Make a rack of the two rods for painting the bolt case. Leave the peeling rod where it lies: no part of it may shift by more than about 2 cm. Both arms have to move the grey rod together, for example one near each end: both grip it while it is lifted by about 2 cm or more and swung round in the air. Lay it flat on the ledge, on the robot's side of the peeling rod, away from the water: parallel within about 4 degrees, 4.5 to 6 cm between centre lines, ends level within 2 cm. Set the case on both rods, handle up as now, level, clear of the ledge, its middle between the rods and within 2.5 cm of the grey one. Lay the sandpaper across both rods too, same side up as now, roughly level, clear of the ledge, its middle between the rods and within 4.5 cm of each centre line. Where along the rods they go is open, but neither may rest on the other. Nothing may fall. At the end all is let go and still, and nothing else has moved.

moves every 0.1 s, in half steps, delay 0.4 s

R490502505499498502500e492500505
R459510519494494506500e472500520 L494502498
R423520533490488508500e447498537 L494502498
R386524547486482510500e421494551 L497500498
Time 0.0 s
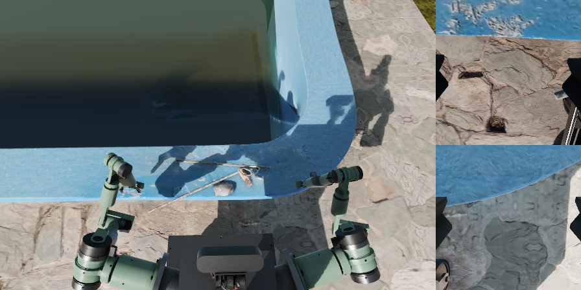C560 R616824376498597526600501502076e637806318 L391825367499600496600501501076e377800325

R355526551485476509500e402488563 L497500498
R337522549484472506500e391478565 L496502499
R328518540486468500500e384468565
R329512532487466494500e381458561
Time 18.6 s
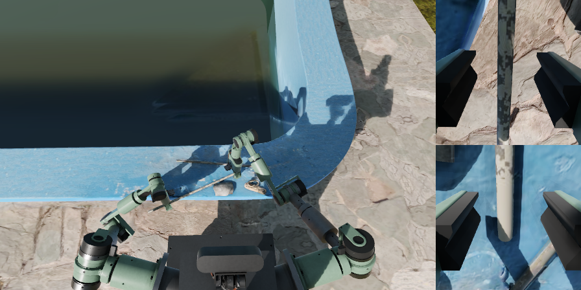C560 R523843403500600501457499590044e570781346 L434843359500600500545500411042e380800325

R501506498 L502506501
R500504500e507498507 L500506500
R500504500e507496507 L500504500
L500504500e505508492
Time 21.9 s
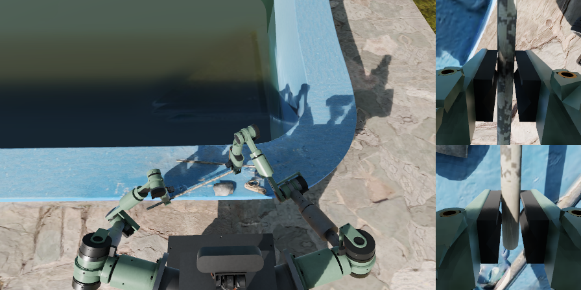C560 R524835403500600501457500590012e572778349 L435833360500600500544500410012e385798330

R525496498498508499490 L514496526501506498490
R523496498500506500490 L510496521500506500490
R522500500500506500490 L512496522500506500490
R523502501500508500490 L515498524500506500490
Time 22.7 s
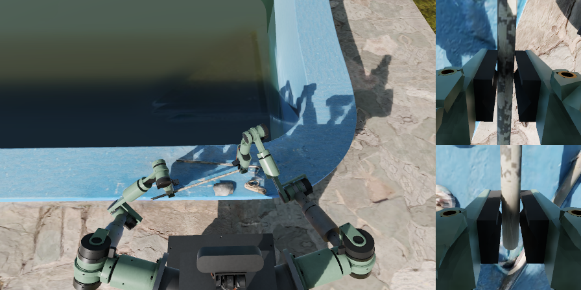C560 R533833403500600501467500594012e577782349 L441832370501600500534500406012e388793337

R524500499500508500490 L515498524500506500490
R517500499 L511498517502504501490
R514502500500504500490 L511500517502504501490
R520500499500506500490 L515500521500506500490
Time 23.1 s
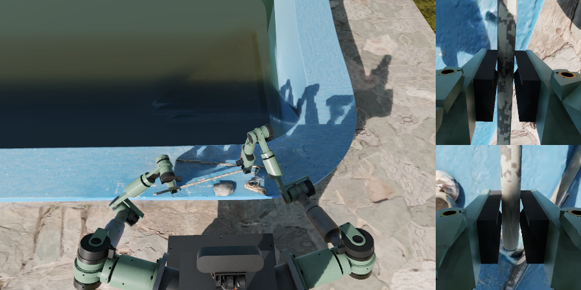C560 R538833403500600501473499596012e580784349 L444832375501600500529500404012e390790340

R522500500500508500490 L517498525500508500490
R522500500498506499490 L517498525500506500490
R522500500498506499490 L515500524500506500490
R523500498500508500490 L515500524501506498490
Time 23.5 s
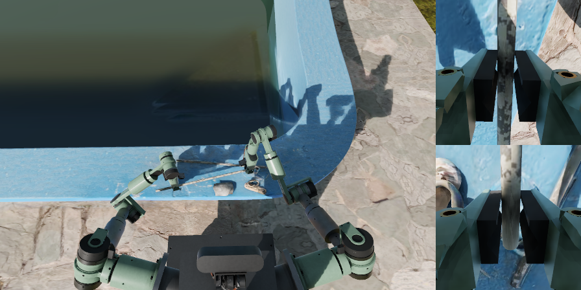C560 R542833402500600501477499597012e582785348 L447832379501600501525500403012e392788343

R523500498500508500490 L515498524501506498490
R517500499 L513498520500506500490
R516500501500504500490 L514500519500506500490
R517502499500506500490 L516500523500506500490
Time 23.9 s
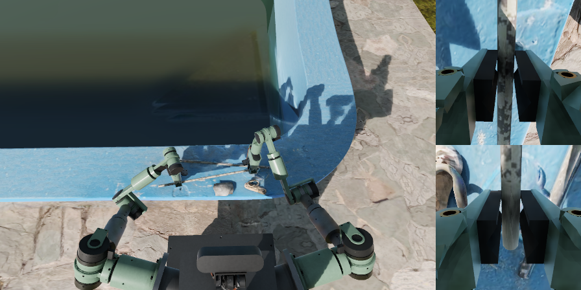C560 R546833402500600500482500598012e585786348 L450832384501600500519500402012e394785346

R520502499500506500490 L518498524500506500490
R520500499500506500490 L518498524500506500490
R520500499500506500490 L515498524500506500490
R520500499500508500490 L515498524500506500490
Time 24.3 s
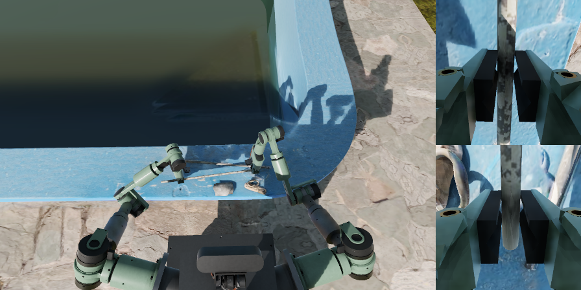C560 R550833402500600500486500599012e587787348 L453832389501600501515500401012e397782348

R520500499500508500490 L518500524500506500490
R517500499 L515500521500506500490
R517500499500506500490 L515498521500506500490
R518500498500506500490e497506493 L516500523502506501490
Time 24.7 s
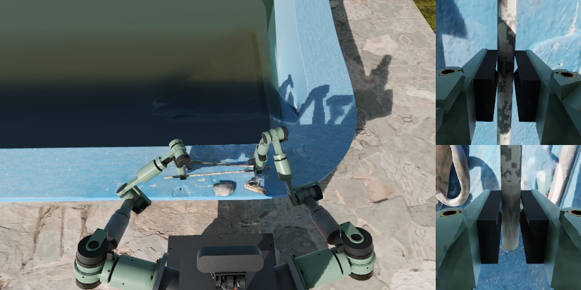C560 R554833402500600501492499600012e589789347 L456832393501600500510500400011e400779351

R518502498500506500490e498506492 L518500524502506501490
R516502498498508499490 L516500523500508500490
R516500498500508500490 L516500523500508500490
R518500498500506500490 L518500524500506500490
